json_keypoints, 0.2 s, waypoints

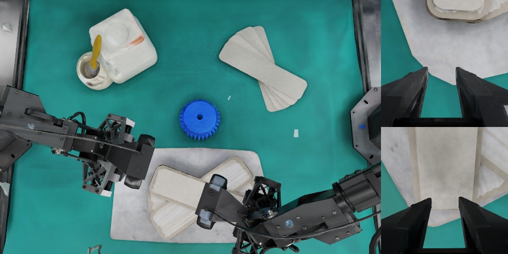R -191 -116 83, 4 7 -100, 94 -33 2, 25. L -84 136 98, -10 -32 -94, -96 28 1, 25. Camera -153 3 811, 20 0 -98, 1 -100 0
{"right": {"points": [-195.8, -124.2, 202.5, -211.9, -108.6, 82.5, -169.2, -123.6, 83.4]}, "left": {"points": [-71.9, 173.8, 211.1, -105.5, 142.1, 98.1, -62.1, 129.4, 97.8]}}

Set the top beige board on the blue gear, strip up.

{"right": {"points": [-206.1, -159.9, 199.1, -220.9, -139.0, 79.7, -179.0, -154.0, 80.2]}, "left": {"points": [-81.4, 167.8, 204.1, -113.3, 144.7, 88.6, -71.0, 131.1, 88.2]}}
